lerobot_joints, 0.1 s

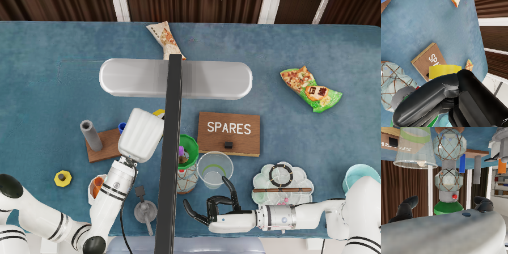R joints 53 -85 -16 -69 -130 87 -84, 310 -55 181, 83 49 -26, -51 86 -1, 99, tips -2 74 140, -10 163 144, -18 70 92, -34 75 80, -51 77 69. L joints -61 -92 -6 -108 60 95 62, 441 44 270, 53 -43 -73, 61 -41 68, 43, tips 0 93 124, 16 132 147, 20 69 88, 37 74 78, 53 77 69. Camera 7 -18 1209, 42 0 -91, 0 -100 0
{"right_j1.pos": 52.8, "right_j2.pos": -85.2, "right_j3.pos": -15.6, "right_j4.pos": -69.1, "right_j5.pos": -130.0, "right_j6.pos": 86.8, "right_j7.pos": -84.3, "right_grip.pos": 94, "right_thumb_x.pos": -2.1, "right_thumb_y.pos": 73.9, "right_thumb_z.pos": 139.7, "right_index_x.pos": -9.8, "right_index_y.pos": 162.7, "right_index_z.pos": 144.3, "right_middle_x.pos": -17.9, "right_middle_y.pos": 69.5, "right_middle_z.pos": 92.4, "right_ring_x.pos": -34.4, "right_ring_y.pos": 74.7, "right_ring_z.pos": 80.3, "right_little_x.pos": -50.5, "right_little_y.pos": 77.0, "right_little_z.pos": 69.2, "left_j1.pos": -60.5, "left_j2.pos": -91.9, "left_j3.pos": -6.4, "left_j4.pos": -107.6, "left_j5.pos": 60.4, "left_j6.pos": 95.1, "left_j7.pos": 62.1, "left_grip.pos": 42, "left_thumb_x.pos": -0.5, "left_thumb_y.pos": 93.5, "left_thumb_z.pos": 123.6, "left_index_x.pos": 16.4, "left_index_y.pos": 131.9, "left_index_z.pos": 147.0, "left_middle_x.pos": 20.5, "left_middle_y.pos": 68.8, "left_middle_z.pos": 87.5, "left_ring_x.pos": 37.1, "left_ring_y.pos": 73.7, "left_ring_z.pos": 77.7, "left_little_x.pos": 53.1, "left_little_y.pos": 77.5, "left_little_z.pos": 69.1}

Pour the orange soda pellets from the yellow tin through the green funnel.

{"right_j1.pos": 52.8, "right_j2.pos": -85.2, "right_j3.pos": -15.6, "right_j4.pos": -69.1, "right_j5.pos": -130.0, "right_j6.pos": 86.8, "right_j7.pos": -84.3, "right_grip.pos": 99, "right_thumb_x.pos": -2.1, "right_thumb_y.pos": 74.3, "right_thumb_z.pos": 139.6, "right_index_x.pos": -9.8, "right_index_y.pos": 162.3, "right_index_z.pos": 144.4, "right_middle_x.pos": -17.9, "right_middle_y.pos": 69.5, "right_middle_z.pos": 92.4, "right_ring_x.pos": -34.4, "right_ring_y.pos": 74.7, "right_ring_z.pos": 80.3, "right_little_x.pos": -50.5, "right_little_y.pos": 77.0, "right_little_z.pos": 69.2, "left_j1.pos": -56.4, "left_j2.pos": -94.5, "left_j3.pos": -8.8, "left_j4.pos": -108.6, "left_j5.pos": 57.6, "left_j6.pos": 98.8, "left_j7.pos": 60.9, "left_grip.pos": 27, "left_thumb_x.pos": -0.5, "left_thumb_y.pos": 93.4, "left_thumb_z.pos": 123.8, "left_index_x.pos": 16.4, "left_index_y.pos": 132.4, "left_index_z.pos": 147.0, "left_middle_x.pos": 20.5, "left_middle_y.pos": 68.8, "left_middle_z.pos": 87.5, "left_ring_x.pos": 37.1, "left_ring_y.pos": 73.7, "left_ring_z.pos": 77.7, "left_little_x.pos": 53.1, "left_little_y.pos": 77.5, "left_little_z.pos": 69.0}
